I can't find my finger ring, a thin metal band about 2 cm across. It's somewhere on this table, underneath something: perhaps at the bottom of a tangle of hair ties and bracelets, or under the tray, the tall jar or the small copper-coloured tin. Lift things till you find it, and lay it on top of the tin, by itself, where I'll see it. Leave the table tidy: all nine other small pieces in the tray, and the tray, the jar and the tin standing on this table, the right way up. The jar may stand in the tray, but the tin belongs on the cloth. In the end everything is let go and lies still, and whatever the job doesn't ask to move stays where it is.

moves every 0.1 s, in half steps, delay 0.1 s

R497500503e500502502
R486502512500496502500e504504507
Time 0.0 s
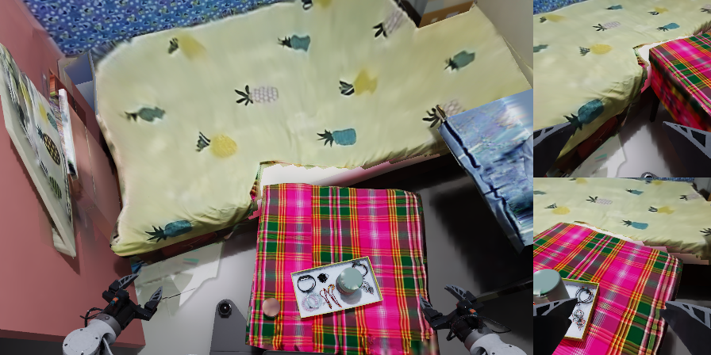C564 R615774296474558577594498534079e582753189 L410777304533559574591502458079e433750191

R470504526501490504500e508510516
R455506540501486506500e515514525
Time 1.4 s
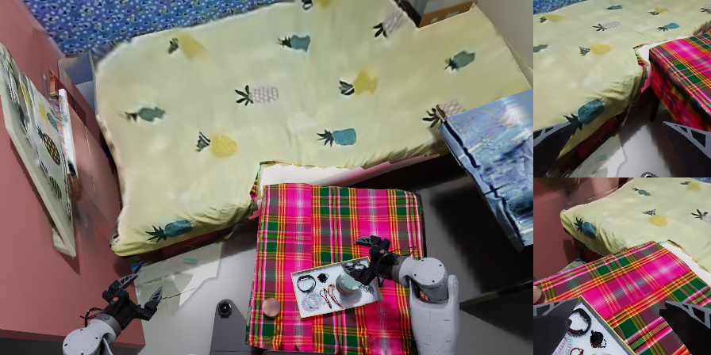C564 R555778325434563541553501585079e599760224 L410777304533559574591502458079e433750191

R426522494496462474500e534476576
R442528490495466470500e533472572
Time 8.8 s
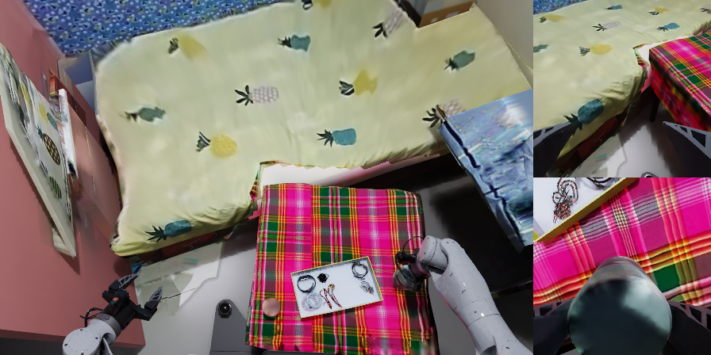C564 R616816316500600500539500592075e627724244 L410777304533559574591502458079e433750191

R500502500500498500514
hold
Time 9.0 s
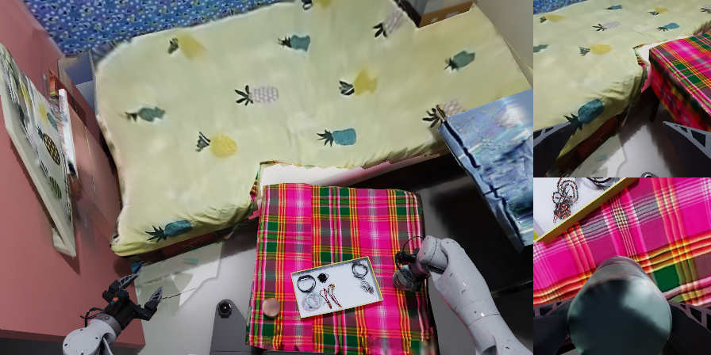C564 R616816316500600500538500592075e627724244 L410777304533559574591502458079e433750191

hold
hold
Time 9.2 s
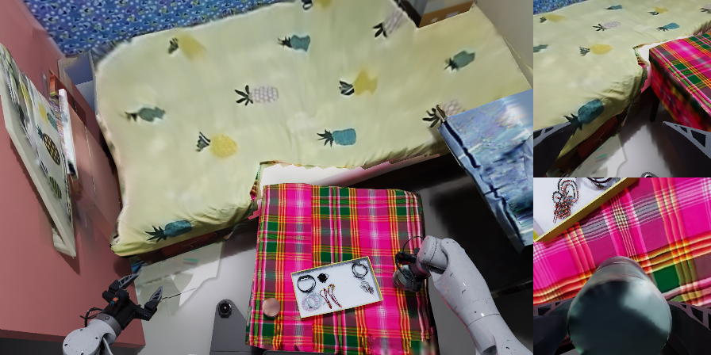C564 R616816316500600500538500592077e627724244 L410777304533559574591502458079e433750191

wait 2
R500492500
R500484500
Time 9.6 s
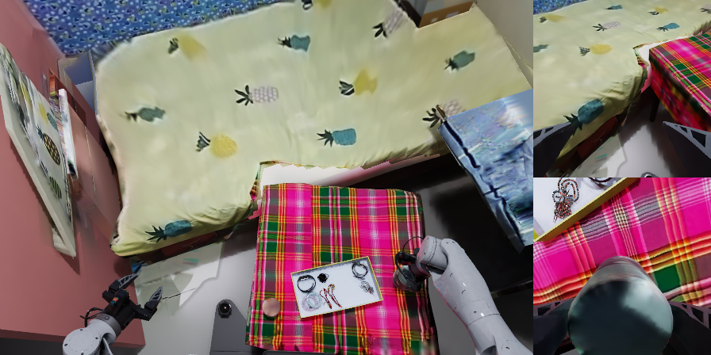C564 R616816316500600500538500593078e627724244 L410777304533559574591502458079e433750191

R498458499
R496436499
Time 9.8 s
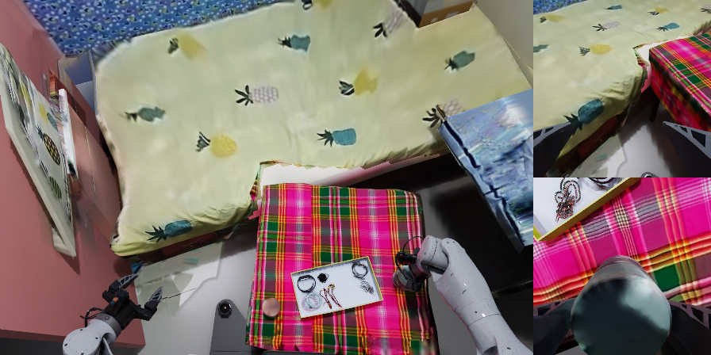C564 R616813315500600499538501593078e627722243 L410777304533559574591502458079e433750191

R480424495
R462422487
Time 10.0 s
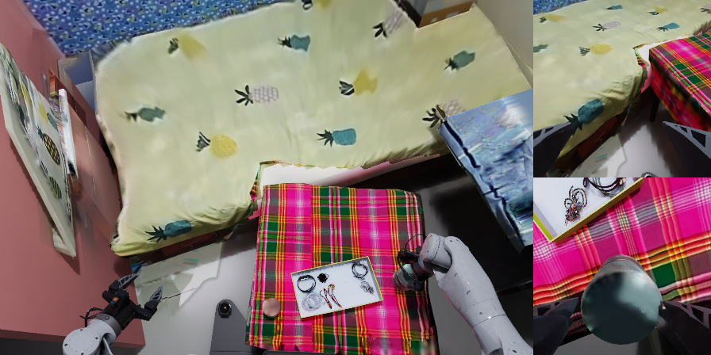C564 R614805315500600500539500592078e628719242 L410777304533559574591502458079e433750191

R459438486
R468454489
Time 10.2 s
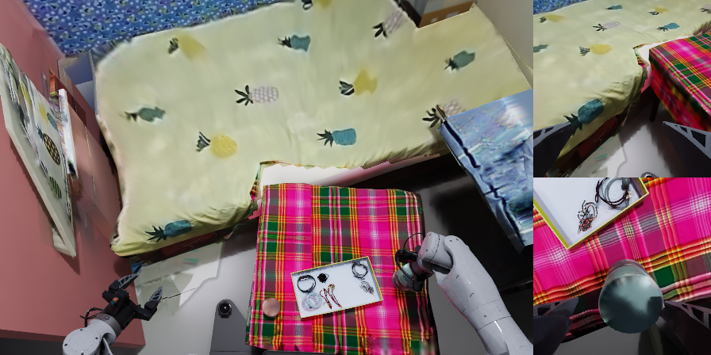C564 R610799313500600500538500592078e629715241 L410777304533559574591502458079e433750191

R484476494
R494490500
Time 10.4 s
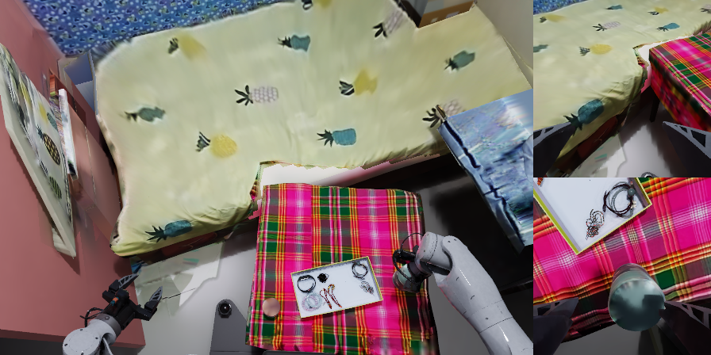C564 R608796312500600500538500593078e630714240 L410777304533559574591502458079e433750191

hold
hold
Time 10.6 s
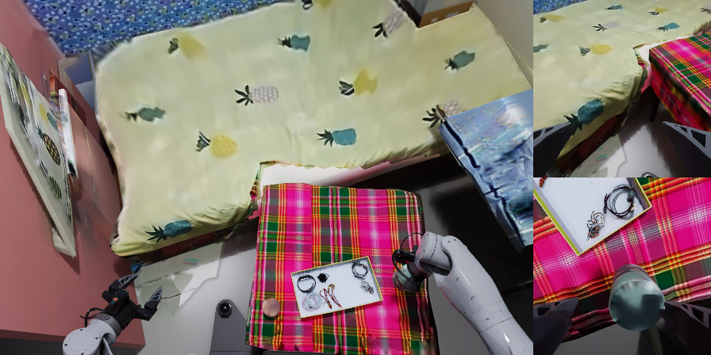C564 R608796312500600500538500593078e630714240 L410777304533559574591502458079e433750191

R475524490498490500500e497512503
R409582465496466501500e487544514
R318636426494436510500e473582523
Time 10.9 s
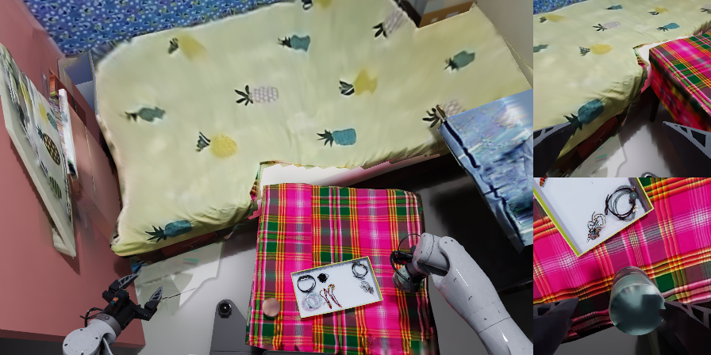C564 R602802311502600501529499596078e628718242 L410777304533559574591502458079e433750191

R250642392495420520500e460602522
R247604382499426527500e455596518
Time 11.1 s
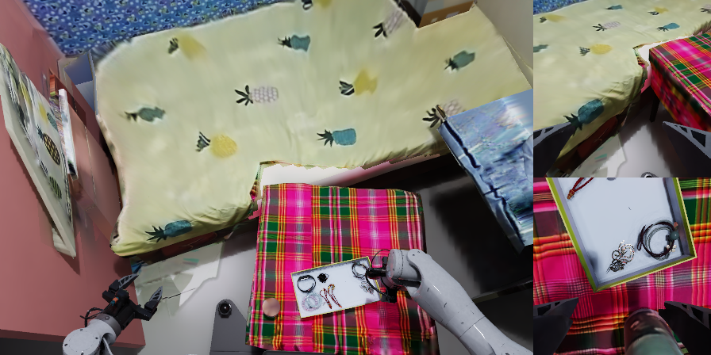C564 R585814305498600500508500600078e626725243 L410777304533559574591502458079e433750191

R316556408500450525500e465566509
R418520455499480511500e484528502
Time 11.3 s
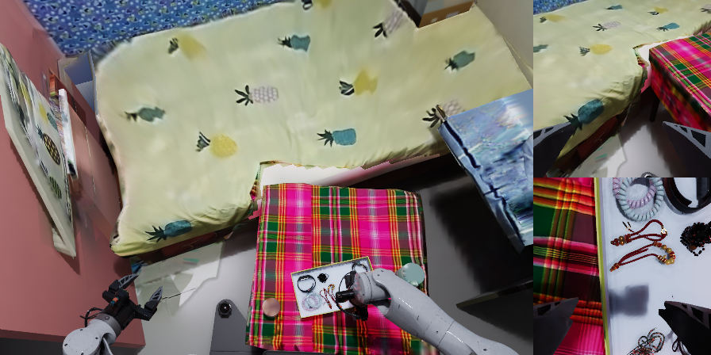C564 R558824292487599498481499598078e622734245 L410777304533559574591502458079e433750191

R483504488
hold
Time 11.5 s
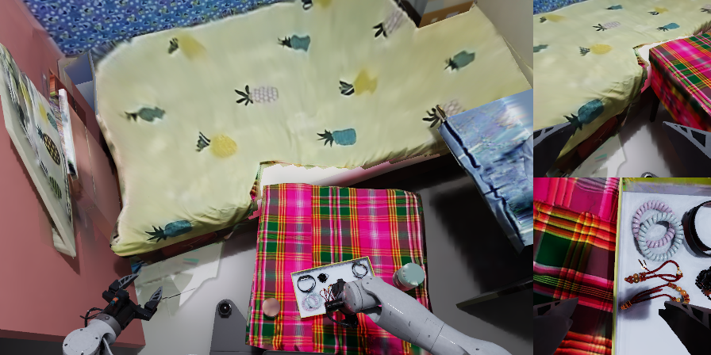C564 R555824291487599497479500598078e621736245 L410777304533559574591502458079e433750191

hold
hold
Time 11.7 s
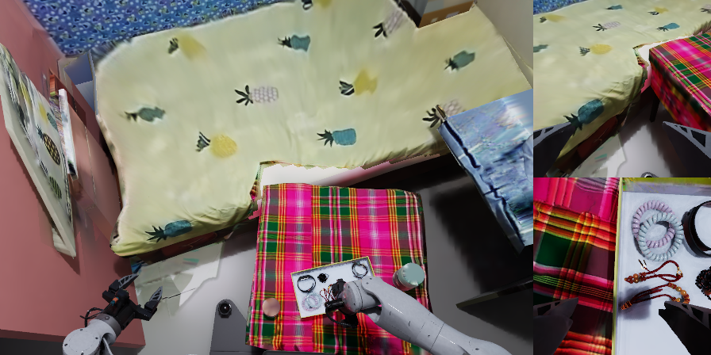C564 R555824291487599497479500598078e621736245 L410777304533559574591502458079e433750191

R500510498500500500460
R499518496500500500460
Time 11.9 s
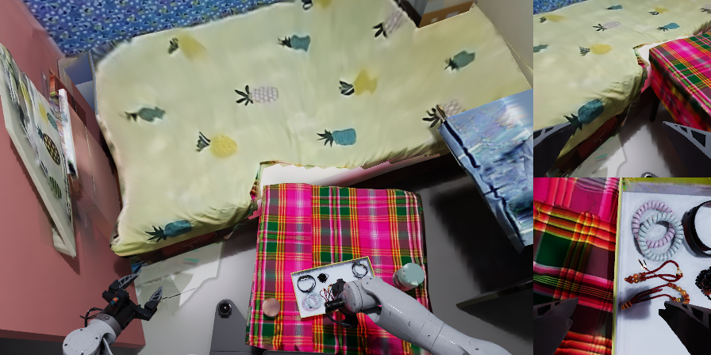C564 R555825291487599498479499598065e621736245 L410777304533559574591502458079e433750191

R500524494500498500460
R500526494498498500474
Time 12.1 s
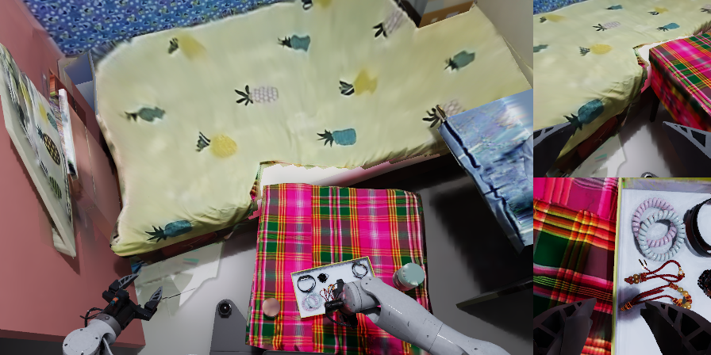C564 R555827291487599498479499598033e620737245 L410777304533559574591502458079e433750191

R500526494498500500486
R499526496
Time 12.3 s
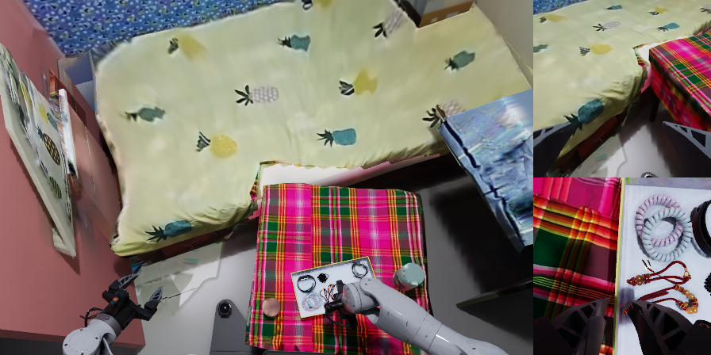C564 R556829290487599497479500598022e620737245 L410777304533559574591502458079e433750191

R499524496
R499524496
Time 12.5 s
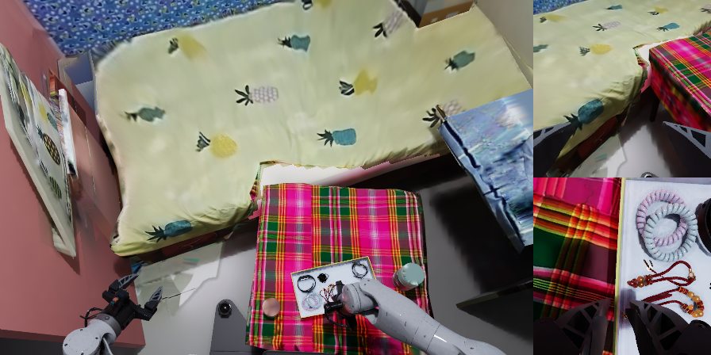C564 R556831290487599497479500598020e619738245 L410777304533559574591502458079e433750191

R499522496
R499522496
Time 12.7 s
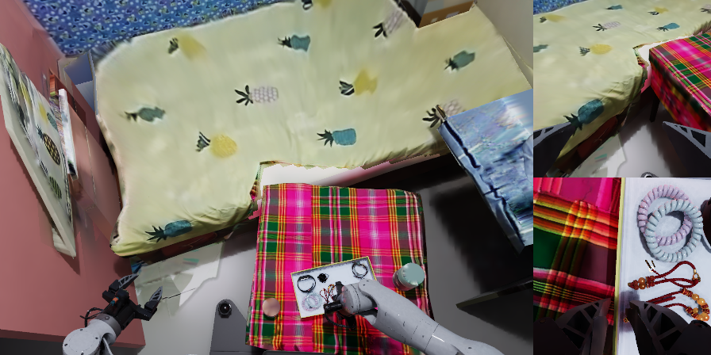C564 R556834290487599497479500598020e618740245 L410777304533559574591502458079e433750191

R500516498
R500510498
